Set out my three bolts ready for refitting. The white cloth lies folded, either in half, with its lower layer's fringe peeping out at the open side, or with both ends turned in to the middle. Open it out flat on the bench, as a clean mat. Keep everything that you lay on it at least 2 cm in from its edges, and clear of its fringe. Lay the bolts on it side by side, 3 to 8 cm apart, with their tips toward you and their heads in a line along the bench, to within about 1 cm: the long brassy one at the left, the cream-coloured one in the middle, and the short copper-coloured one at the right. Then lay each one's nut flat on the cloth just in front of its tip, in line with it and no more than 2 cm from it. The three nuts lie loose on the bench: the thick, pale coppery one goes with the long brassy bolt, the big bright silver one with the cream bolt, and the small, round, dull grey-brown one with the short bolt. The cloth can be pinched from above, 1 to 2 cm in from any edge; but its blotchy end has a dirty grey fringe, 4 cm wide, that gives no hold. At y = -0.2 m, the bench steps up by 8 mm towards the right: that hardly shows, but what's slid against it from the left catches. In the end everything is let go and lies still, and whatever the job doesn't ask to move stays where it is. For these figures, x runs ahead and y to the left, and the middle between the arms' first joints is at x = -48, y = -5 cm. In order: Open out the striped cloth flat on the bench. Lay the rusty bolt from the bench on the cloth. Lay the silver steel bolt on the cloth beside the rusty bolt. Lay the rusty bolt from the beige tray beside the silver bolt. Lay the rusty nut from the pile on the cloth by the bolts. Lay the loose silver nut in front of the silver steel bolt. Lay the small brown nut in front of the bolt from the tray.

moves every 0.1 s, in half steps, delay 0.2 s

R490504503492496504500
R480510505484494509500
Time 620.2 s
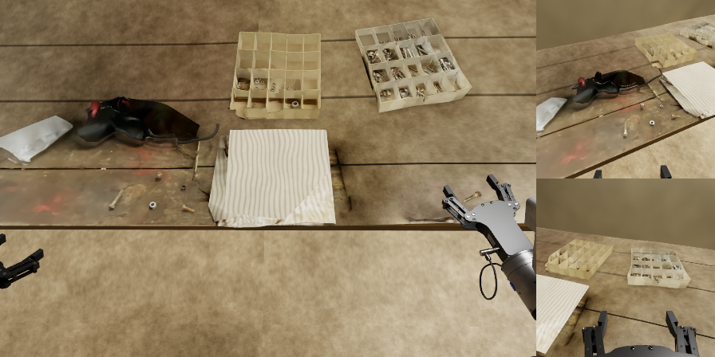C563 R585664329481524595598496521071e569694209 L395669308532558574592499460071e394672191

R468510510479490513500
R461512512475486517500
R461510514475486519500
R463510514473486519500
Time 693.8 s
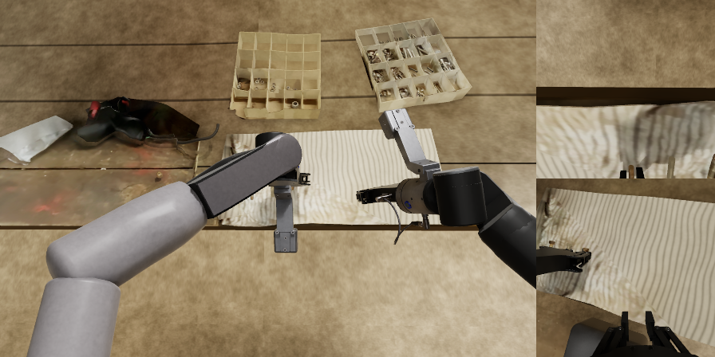C563 R547692338473587541596520521020e613636248 L512717356513594531401513504011e446627286

L498488502500500502514
L498476502500500500512
L502476502500500500508
L490484503
L480490501498498500500
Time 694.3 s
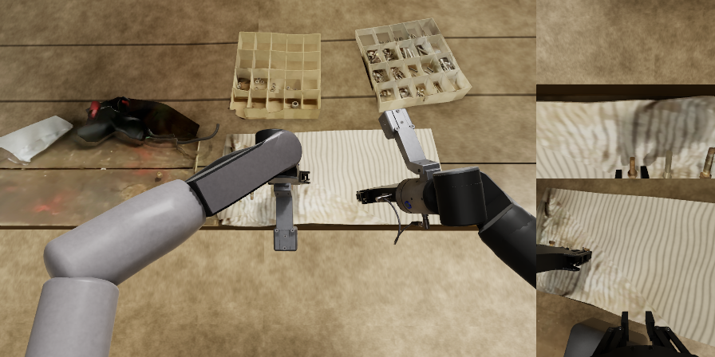C563 R547692338473587541596520521020e613636248 L511714357512594531401512504022e446626286

L472490504
L472492504e474506499
L472492504498498502500e474508499
L474494501
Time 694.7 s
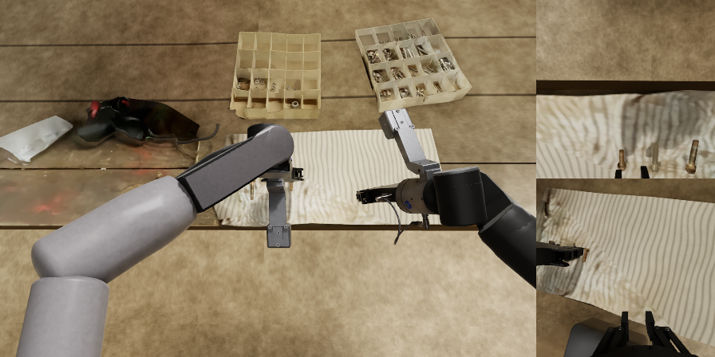C563 R547692338473587541596520521020e613636248 L506712358512595530401511504022e442625286

L474494503
L480496503
L482496503500498500500
L478498501
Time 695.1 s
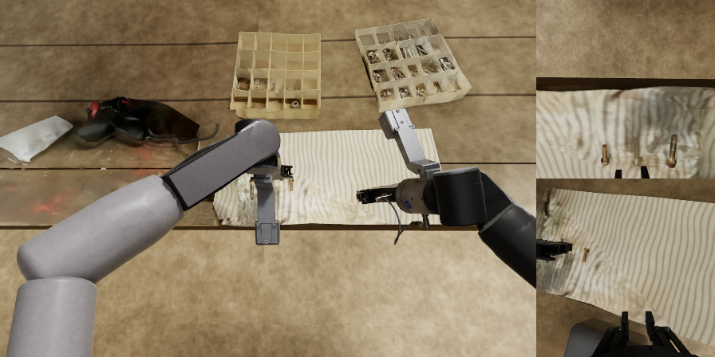C563 R547692338473587541596520521020e613636248 L501711358510595529401510502022e438626286

L470498504498498500500
L470498504
L470500504498498502500
L468500504
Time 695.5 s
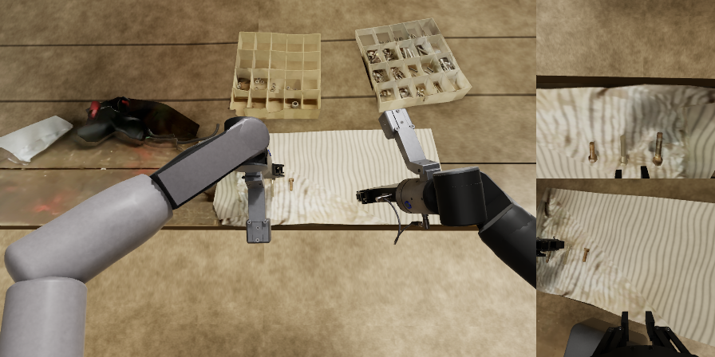C563 R547692338473587541596520521020e613636248 L496711358510595528401510501022e435625285

L470500504
L474498505498498500500e484508497
L476500503e486510497
L474500503498498500500
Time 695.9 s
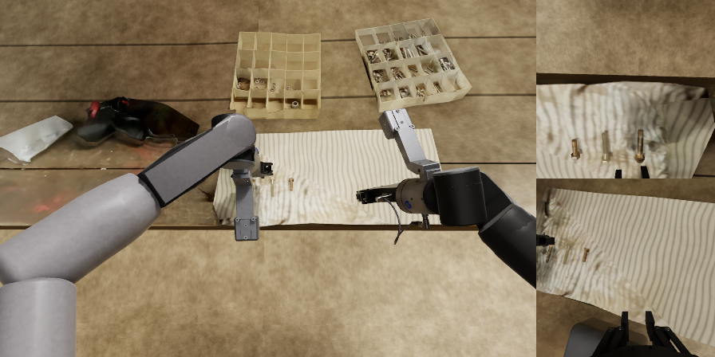C563 R547692338473587541596520521020e613636248 L490711359509596527400509500022e432625285

L470502504
L472500504498498502500
L468500504
L468498504
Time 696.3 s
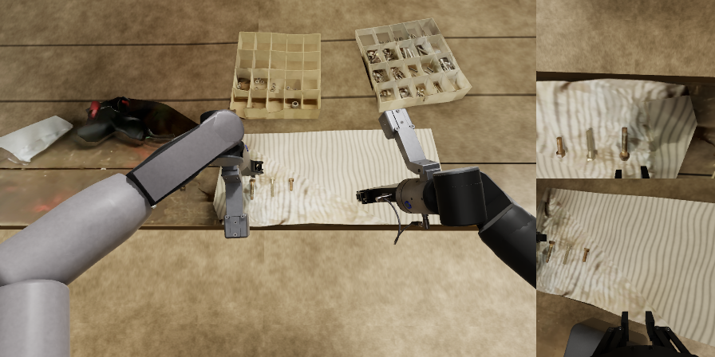C563 R547692338473587541596520521020e613636248 L485711360508596526400509499022e429626285

L468500504498498502500
L476500503
L474500505
L470498506500496500500
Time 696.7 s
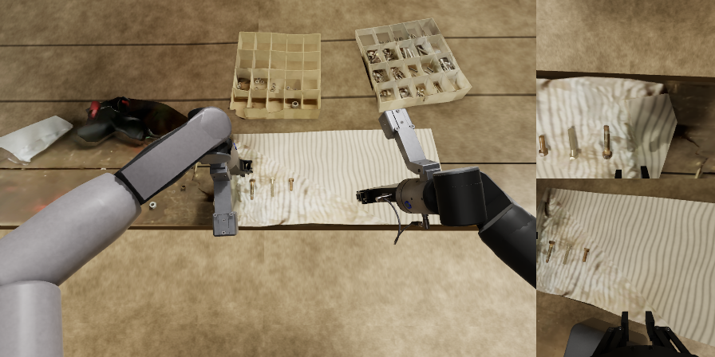C563 R547692338473587541596520521020e613636248 L479711360507597525400507497022e427625284

L466498504
L470500504498498502500
L470500504
L470500506
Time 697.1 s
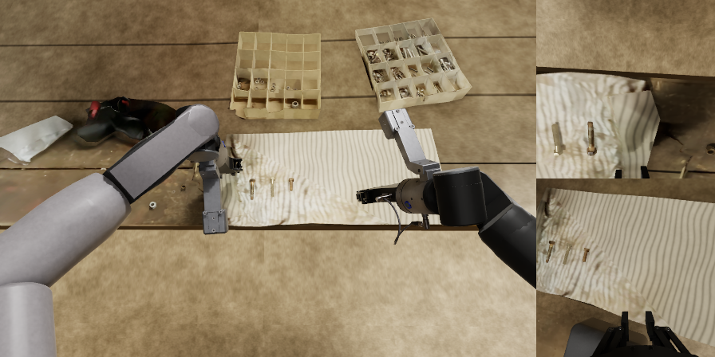C563 R547692338473587541596520521020e613636248 L473711361506597524400507496022e424625283

L468500506498498502500e486510497
L474500503e490510497
L478500503
L472500504498498500500
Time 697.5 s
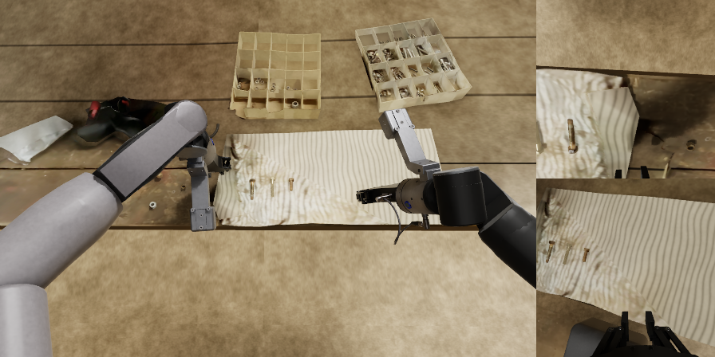C563 R547692338473587541596520521020e613636248 L468711362504597523400506495022e422626283

L468500504
L470500504500496502500
L468500504
L468500504498498502500
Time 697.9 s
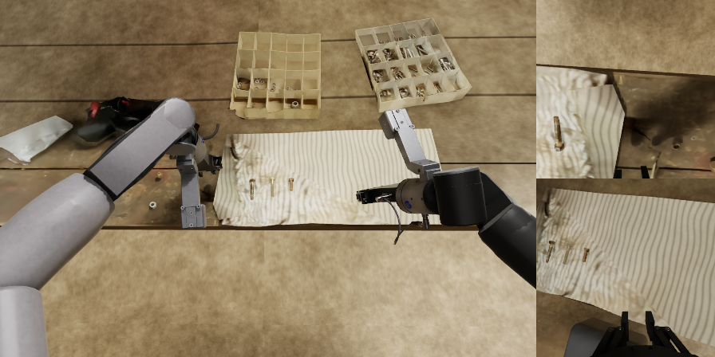C563 R547692338473587541596520521020e613636248 L462711362503597522400505493022e421626282

L468500504
L474498505
L474498505498498502500
L472500506
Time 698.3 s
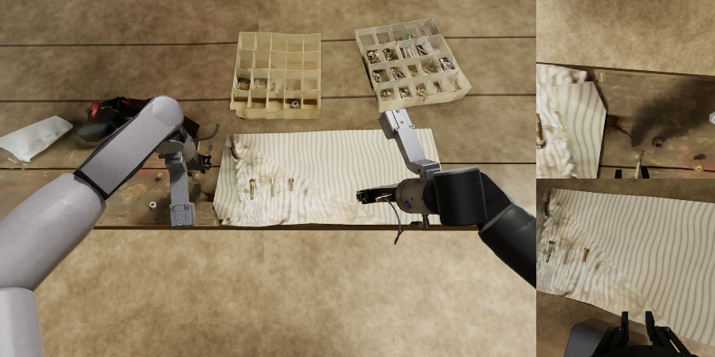C563 R547692338473587541596520521020e613636248 L456711363502598521400504492022e419626282

L470500506
L470500504500498500500
L466500504498496502500
L468500504
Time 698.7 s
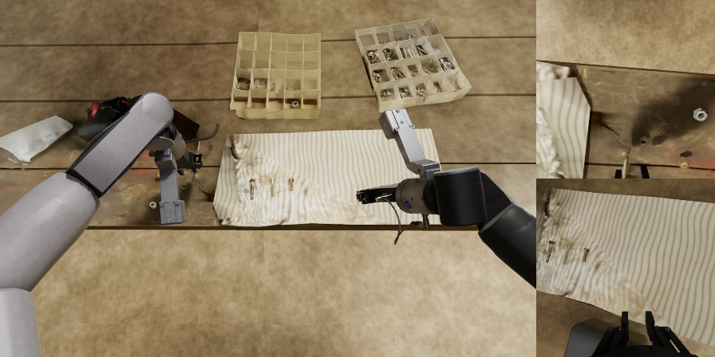C563 R547692338473587541596520521020e613636248 L451711364502598520400503491022e418626281

L470500504
L474500503498498502500
L474502503
L480504503
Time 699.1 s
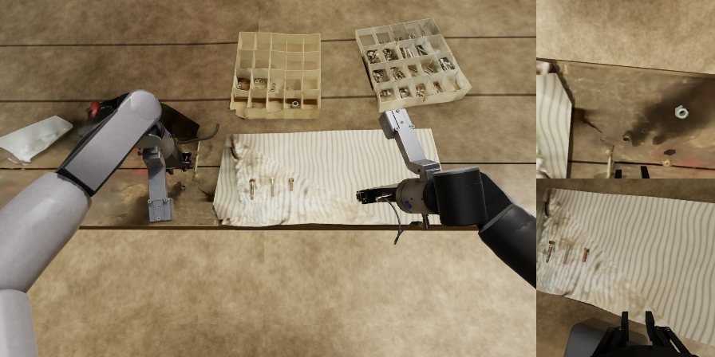C563 R547692338473587541596520521020e613636248 L445711364500598519401502490022e417626281

L482504501
L480504501498498500500
L480504501
L484506501500498502500
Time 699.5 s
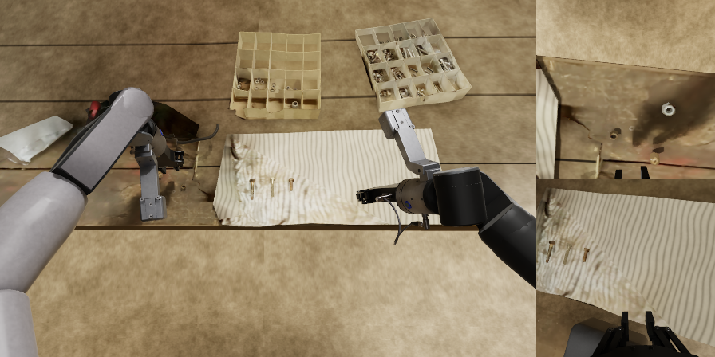C563 R547692338473587541596520521020e613636248 L441711365500598519401502489022e417626281

L488506501
L486504501
L488504501
L488504501e506492504
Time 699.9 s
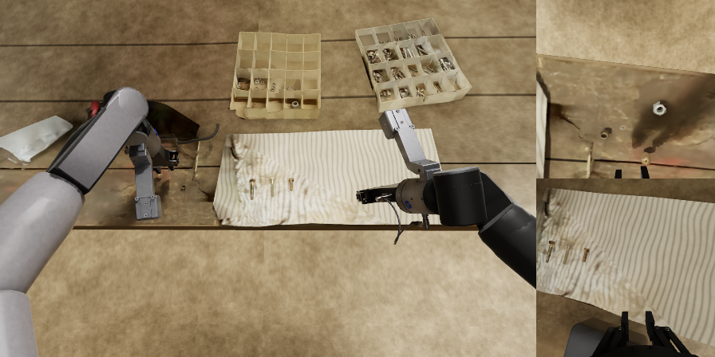C563 R547692338473587541596520521020e613636248 L439712365499598519401501489022e417626281

L488504501498498500500e508490504
L486498503
L492498502
L492500502
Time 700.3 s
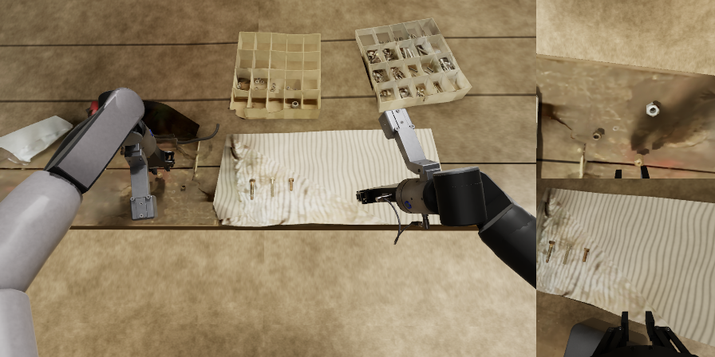C563 R547692338473587541596520521020e613636248 L436712365499598518401501487022e417626281

L490502503
L490502501
L490504499498500502500
L490504501
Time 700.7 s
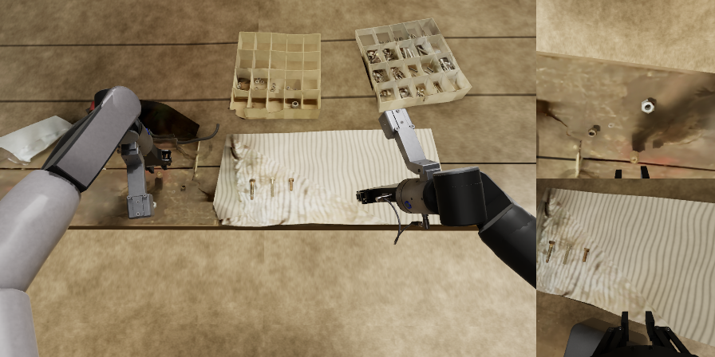C563 R547692338473587541596520521020e613636248 L435712366499598518401501488022e418626281

L494504500
hold
hold
hold
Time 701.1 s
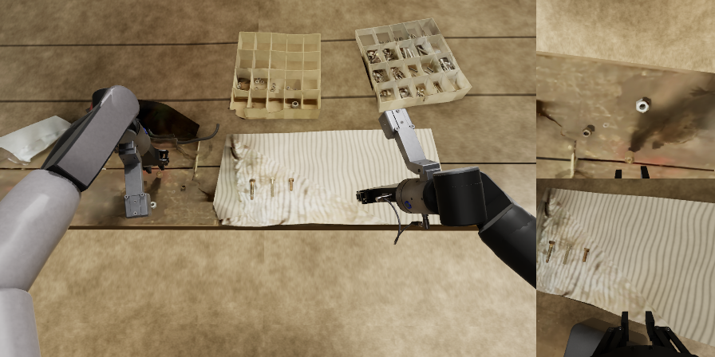C563 R547692338473587541596520521020e613636248 L434712366498598517401500487022e418626281

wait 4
L500506500500500500506
L500510500500500500506
L500510500
L502508500
L502508502
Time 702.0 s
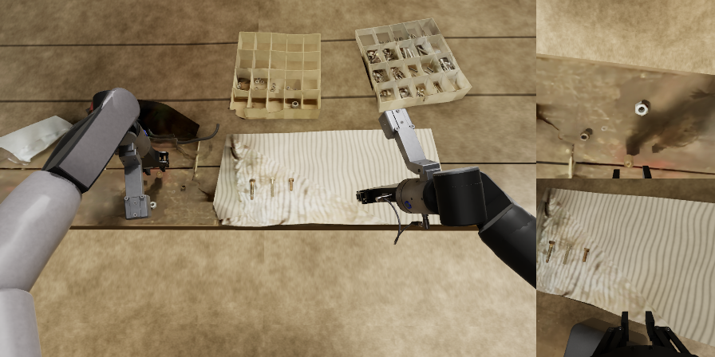C563 R547692338473587541596520521020e613636248 L433714366498599517401500488028e418627281

L502510502
L502510502
L502510502
L502508502
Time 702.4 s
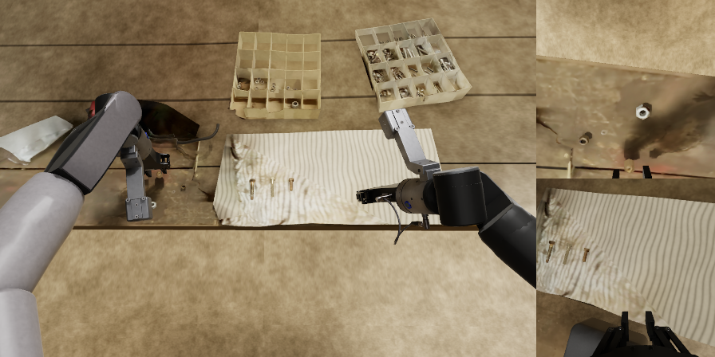C563 R547692338473587541596520521020e613636248 L433716365498599517401500488028e419628281

L502508500
L502508502e508494504
L502510500e508494504
L498506504
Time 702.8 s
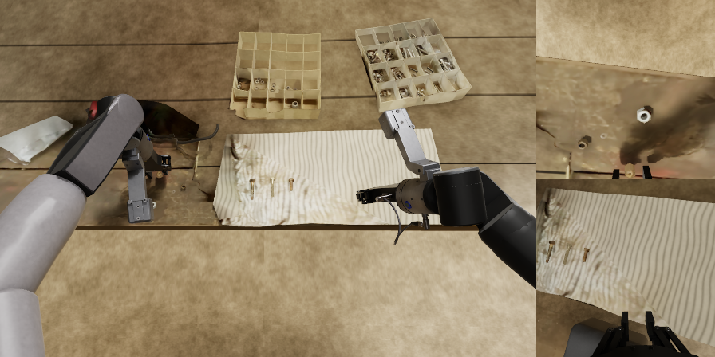C563 R547692338473587541596520521020e613636248 L434719365499599517401501487028e419628282

L500500504
hold
hold
hold
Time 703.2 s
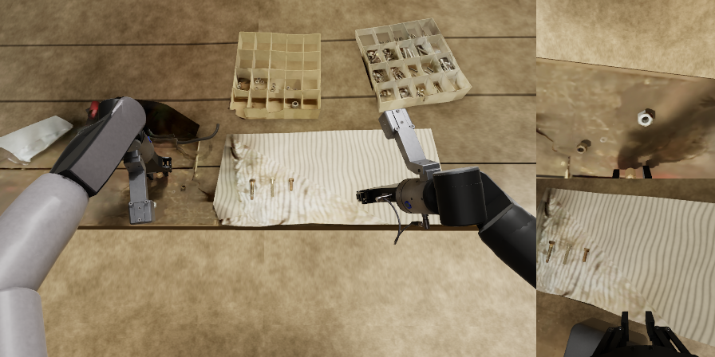C563 R547692338473587541596520521020e613636248 L434719365498599517401500488028e420628282

L502504502500498500494
L500506502500498500494
L502506500500500500489
L502504498500500500489
L504504498500500500490
L502502498500500500492
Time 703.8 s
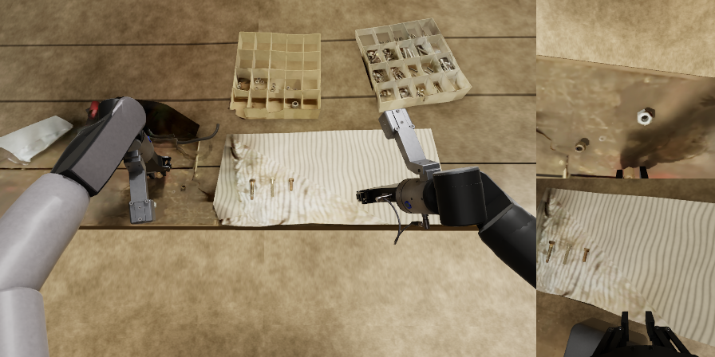C563 R547692338473587541596520521020e613636248 L434719366498598517401500487015e420628282

L500502498500500500493
L500500498500500500494
L500500500500500500495
L500500500500500500504
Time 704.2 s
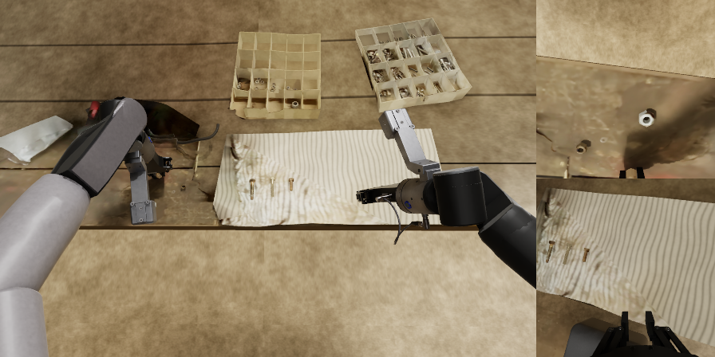C563 R547692338473587541596520521020e613636248 L434720366498598518401500487012e420628282

hold
L500488500
L500476500
L500474502
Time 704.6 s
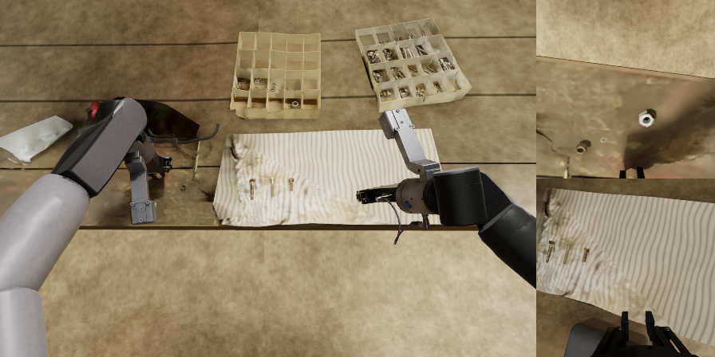C563 R547692338473587541596520521020e613636248 L434719365497598517401500487012e420627282

L510478501
L520480497500502500500
L526478497
L526478497
